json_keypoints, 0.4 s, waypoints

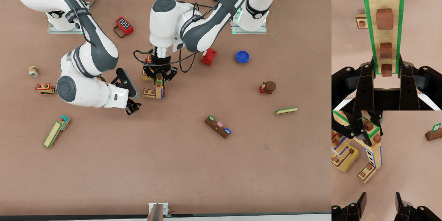R 550 -92 189, -25 44 -87, 87 49 0, 52. L 468 8 190, 26 -5 -96, 18 98 0, 33. Camera 885 16 1050, -32 2 -95, 1 100 2
{"right": {"points": [579.6, -144.7, 293.1, 518.5, -110.1, 189.3, 581.1, -74.8, 189.1]}, "left": {"points": [436.3, 14.5, 306.0, 472.5, 34.2, 190.3, 463.0, -17.5, 190.5]}}

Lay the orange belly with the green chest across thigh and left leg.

{"right": {"points": [579.6, -144.4, 293.2, 518.9, -109.7, 189.4, 580.9, -74.8, 189.2]}, "left": {"points": [428.4, 27.6, 307.7, 461.1, 36.6, 192.2, 459.5, 16.6, 191.9]}}
